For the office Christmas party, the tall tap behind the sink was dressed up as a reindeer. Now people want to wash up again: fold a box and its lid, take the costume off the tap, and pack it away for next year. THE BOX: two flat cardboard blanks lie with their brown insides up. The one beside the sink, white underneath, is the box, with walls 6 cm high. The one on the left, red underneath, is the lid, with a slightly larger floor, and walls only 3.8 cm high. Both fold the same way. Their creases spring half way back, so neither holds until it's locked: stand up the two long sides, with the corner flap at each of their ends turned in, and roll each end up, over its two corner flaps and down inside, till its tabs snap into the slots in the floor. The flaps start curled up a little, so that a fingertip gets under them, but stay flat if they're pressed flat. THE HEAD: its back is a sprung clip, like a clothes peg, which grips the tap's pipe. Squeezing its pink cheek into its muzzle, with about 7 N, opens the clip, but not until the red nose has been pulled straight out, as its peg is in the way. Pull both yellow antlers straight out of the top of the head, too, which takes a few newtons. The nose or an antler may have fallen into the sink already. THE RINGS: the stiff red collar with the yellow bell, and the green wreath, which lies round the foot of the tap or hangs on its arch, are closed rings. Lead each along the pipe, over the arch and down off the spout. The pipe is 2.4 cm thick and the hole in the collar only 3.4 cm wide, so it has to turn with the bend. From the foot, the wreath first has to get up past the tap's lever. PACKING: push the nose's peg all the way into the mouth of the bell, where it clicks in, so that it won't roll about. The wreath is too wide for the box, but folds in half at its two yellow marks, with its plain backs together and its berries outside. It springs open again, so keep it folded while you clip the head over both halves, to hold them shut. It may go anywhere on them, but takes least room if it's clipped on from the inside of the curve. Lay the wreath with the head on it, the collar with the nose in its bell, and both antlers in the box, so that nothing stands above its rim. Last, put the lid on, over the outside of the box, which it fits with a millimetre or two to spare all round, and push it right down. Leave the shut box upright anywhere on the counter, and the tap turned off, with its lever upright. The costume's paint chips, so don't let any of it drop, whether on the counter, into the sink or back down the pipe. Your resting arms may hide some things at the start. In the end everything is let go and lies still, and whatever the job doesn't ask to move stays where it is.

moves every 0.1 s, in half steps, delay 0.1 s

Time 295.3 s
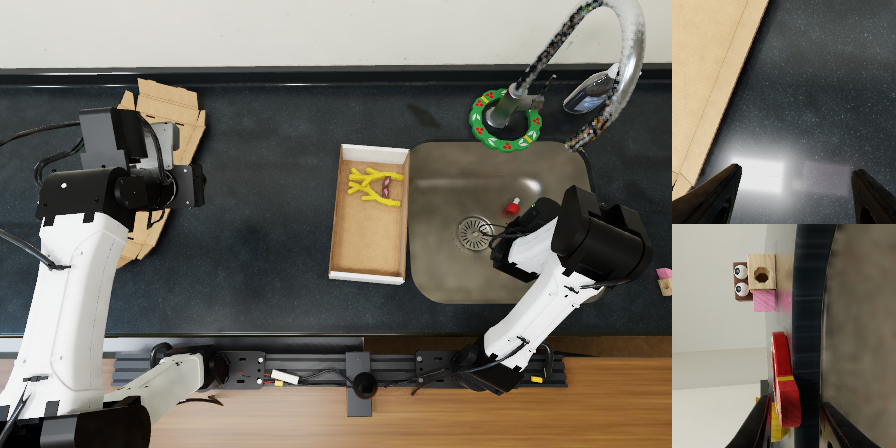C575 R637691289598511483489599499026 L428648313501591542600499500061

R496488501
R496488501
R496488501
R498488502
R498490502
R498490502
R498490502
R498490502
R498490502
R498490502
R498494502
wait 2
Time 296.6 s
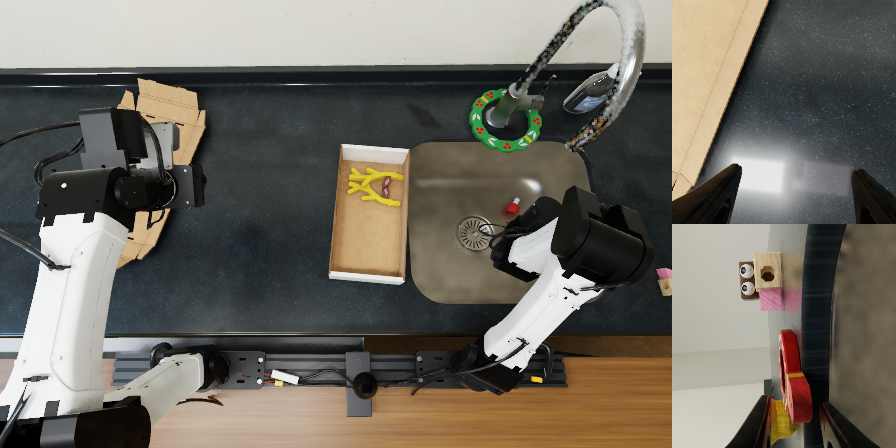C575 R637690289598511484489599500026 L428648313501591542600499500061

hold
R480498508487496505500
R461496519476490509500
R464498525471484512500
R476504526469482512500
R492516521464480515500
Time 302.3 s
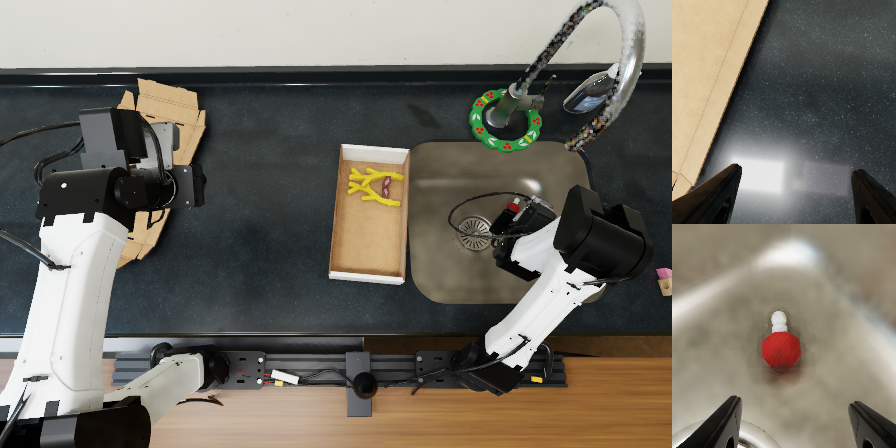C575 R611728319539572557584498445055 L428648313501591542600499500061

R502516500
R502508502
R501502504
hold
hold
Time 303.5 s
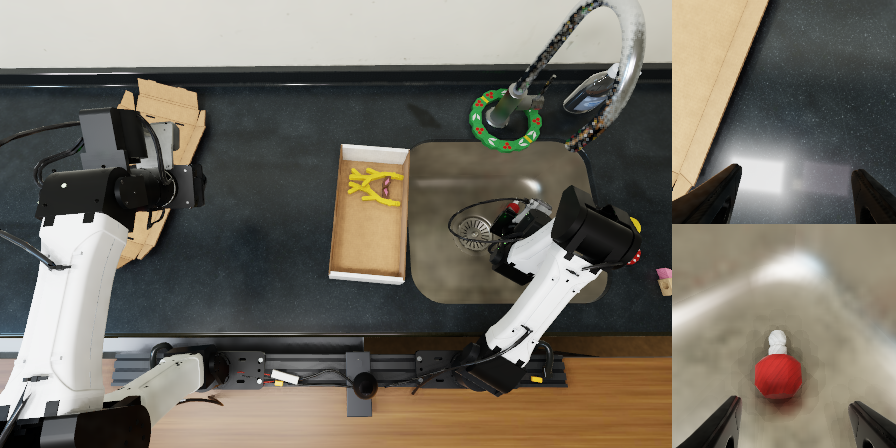C575 R616736324540562568586500450055 L428648313501591542600499500061

R503524517505492497500
R506514522504494499500
R507514524
R503510513
R502512509
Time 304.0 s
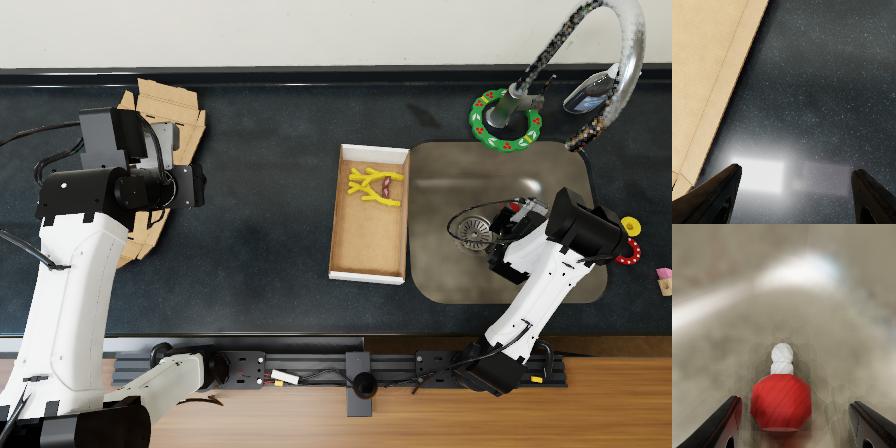C575 R617739328538558572588500453055 L428648313501591542600499500061

R501514506
R503518507
R503516507
R502516509
R501514506
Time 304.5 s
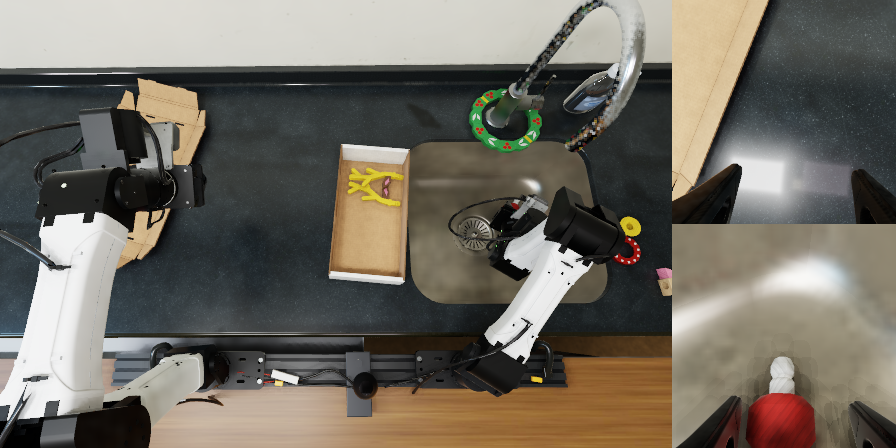C575 R619741331538558572588500453055 L428648313501591542600499500061

R498512502
R495510497
R495508495
R495508497
R495508497
R495508497
R495508497
R495508497
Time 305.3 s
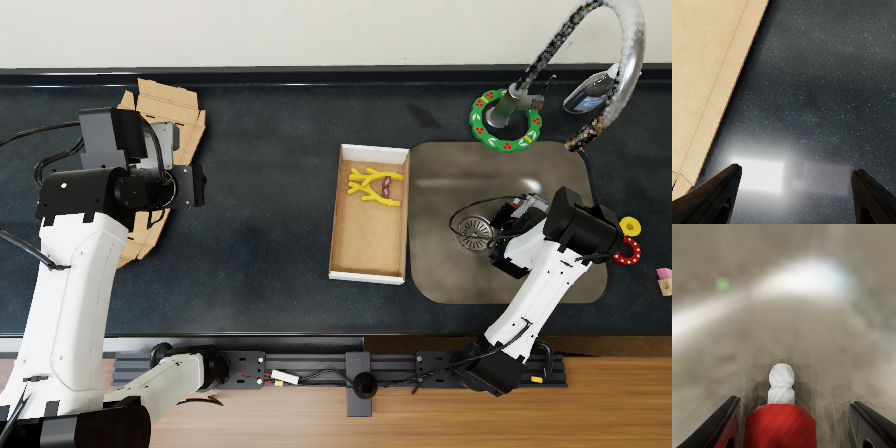C575 R619742331538558572588500453055 L428648313501591542600499500061

R495506497
R496502499
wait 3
R498500500500500500494
R498500500500500498494
R498500500500500498488
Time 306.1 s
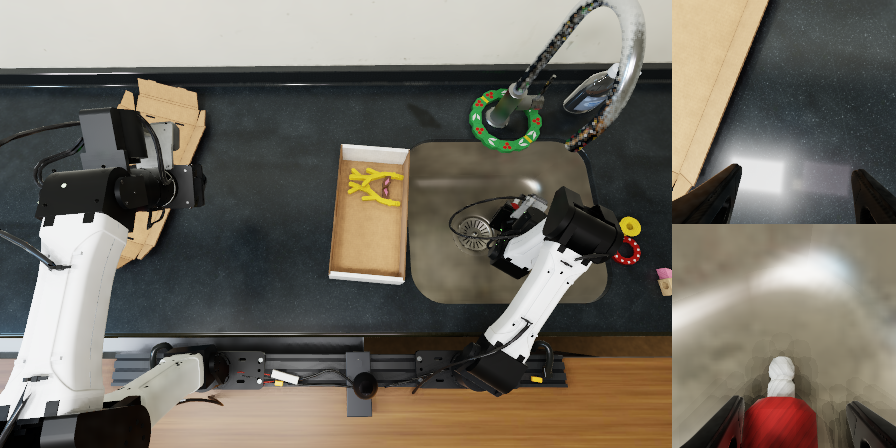C575 R619742331538559571588500453050 L428648313501591542600499500061

R498500500500500500488
R500500500500500500488
R500498500500500498488
R498498502500500498488
R498498502500500500488
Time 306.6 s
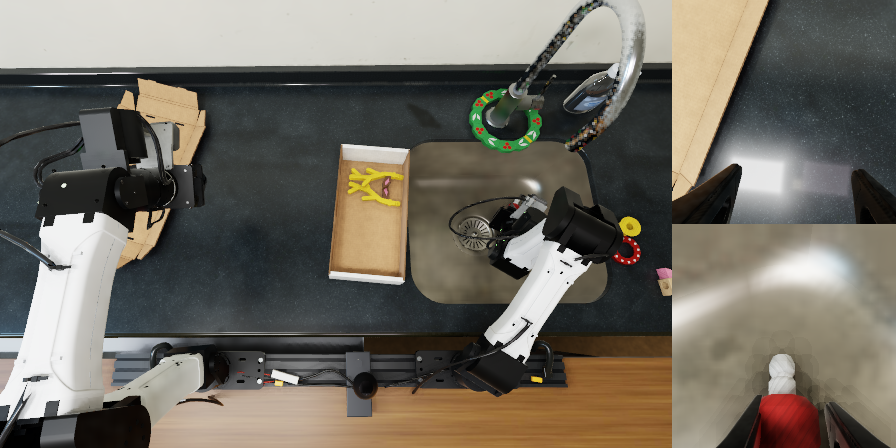C575 R619743331538559571588500453030 L428648313501591542600499500061

R500498500500500500488
R500498500500502498494
R500498500500500498494
R500498500500500498494
R502498498500502498504
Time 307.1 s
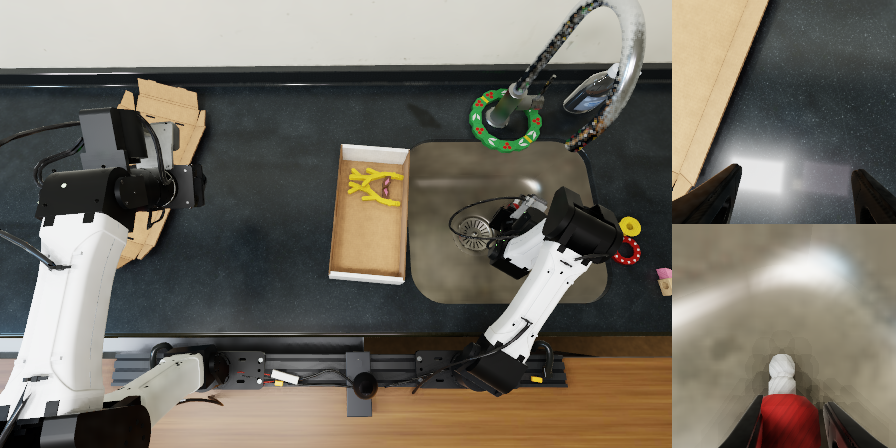C575 R619743331538559571588500453030 L428648313501591542600499500061

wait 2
R503466507498504508500
R505432513497508516500
R508416522497512524500
R512404533505518527500
R511408537506522532500
R509416537507526534500
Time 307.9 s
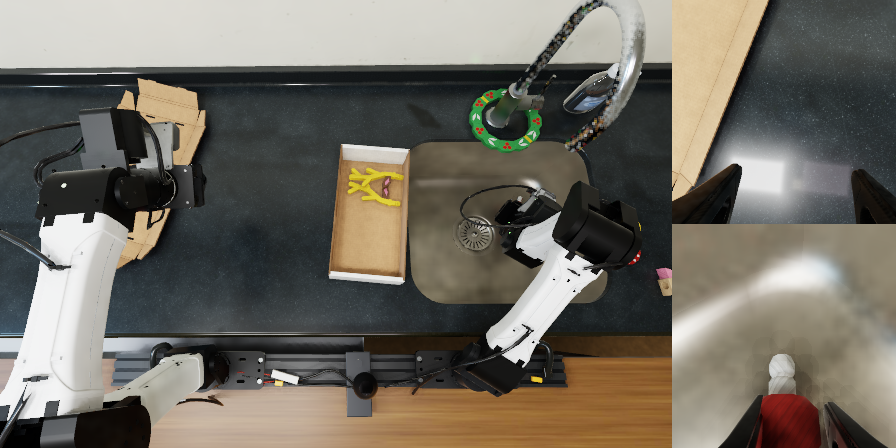C575 R618737330532572562585507448030 L428648313501591542600499500061

R510412543510528533500
R509408545510528533500
R507402544510530533500
R505400544510532533500
R506392540510534533500
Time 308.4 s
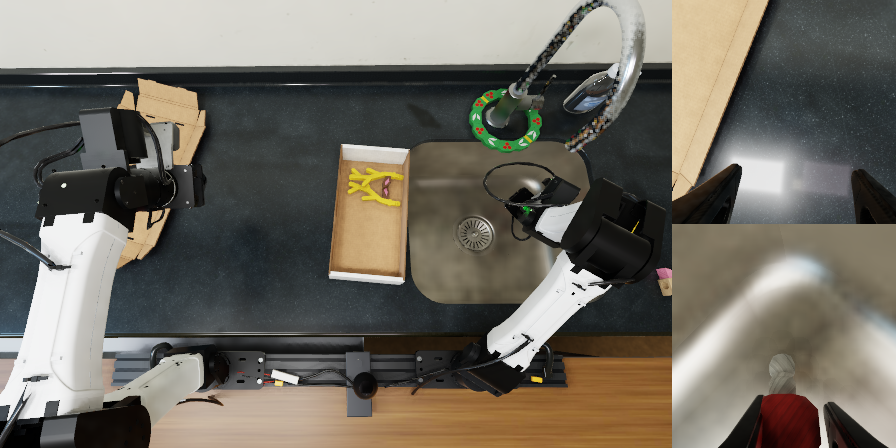C575 R618730331523584550571521433030 L428648313501591542600499500061

R508388538512536533500
R513380535514538531500
R520376533514542529500
R525372528516542530500
R534368521519546528500
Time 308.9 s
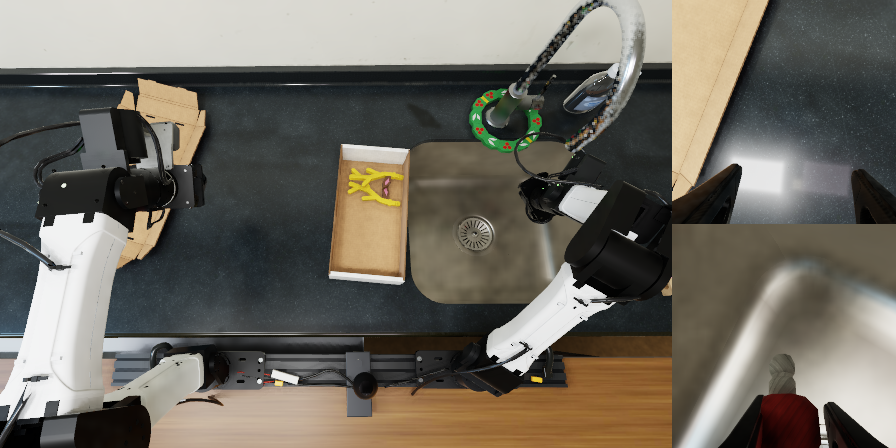C575 R616717332511591541548531418030 L428648313501591542600499500061

R544364515521548527500
R544364513523548527500
R549362512525548526500
R552362507527546526500
R556360503530546524500
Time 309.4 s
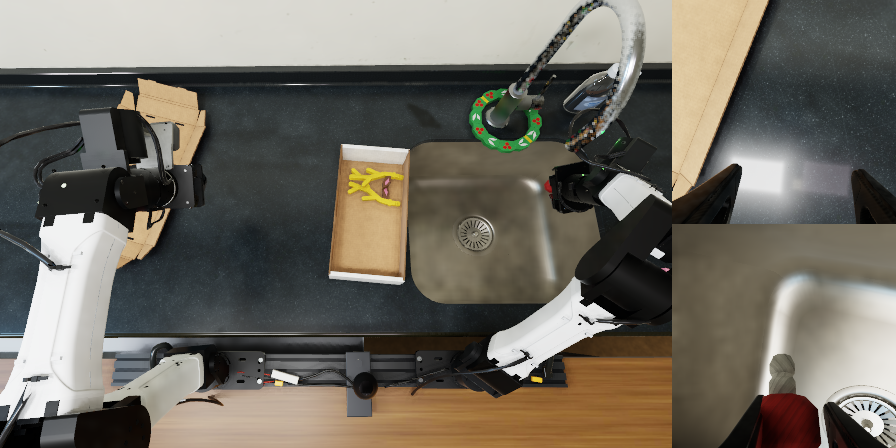C575 R623698331505591542513541410030 L428648313501591542600499500061

R561358502532546525500
R560360498532546525500
R558360494532544523500
R556366487532544525500
R553370482530544524500
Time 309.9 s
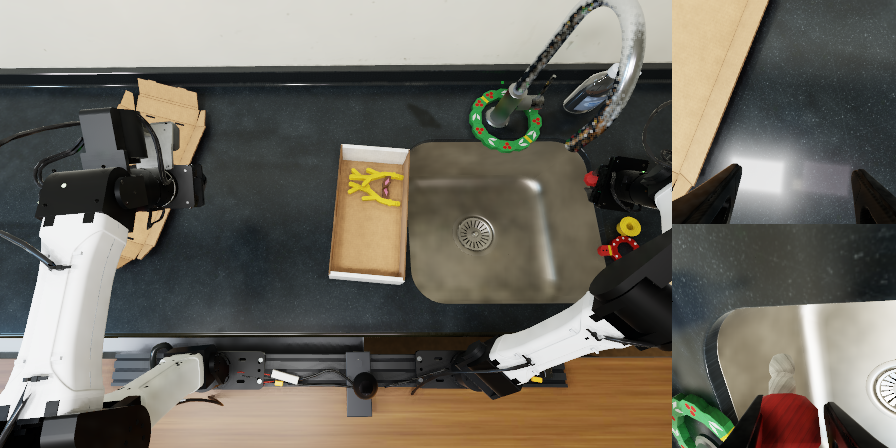C575 R634681328503586550482550415030 L428648313501591542600499500061

R547378479527544526500
R544386476525542526500
R540396475523542527500
R536404473521542527500
R532416472519542528500
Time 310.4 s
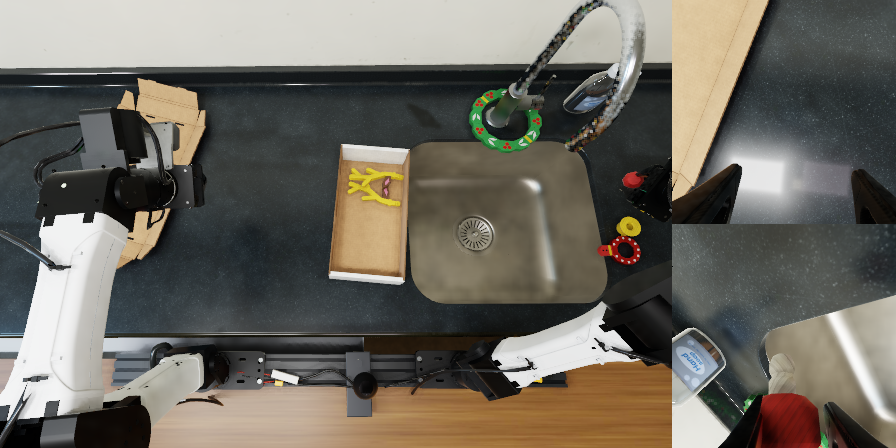C575 R643669322502582557450550429030 L428648313501591542600499500061

R528426471514542529500
R526440471512542531500
R528454473510540533500
R524476472505540536500
R524494472503540537500
